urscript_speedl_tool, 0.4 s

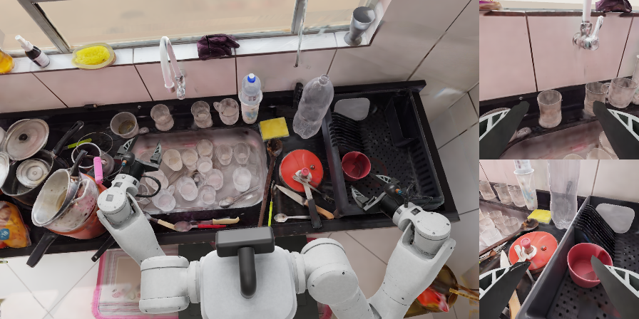R 381 992 296, -40 56 72, 88 1 48, 82. L -329 987 445, 19 26 95, 98 1 -20, 82. Camera 1182, -1 94 35, 100 1 0

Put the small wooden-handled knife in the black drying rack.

speedl(in_tool([0.061, -0.107, 0.052, 0.34, -0.10, -0.27]), a=5) # right
rq_move(0) # right
speedl(in_tool([0.000, 0.000, 0.000, 0.00, 0.00, 0.00]), a=5) # left
rq_move(0) # left
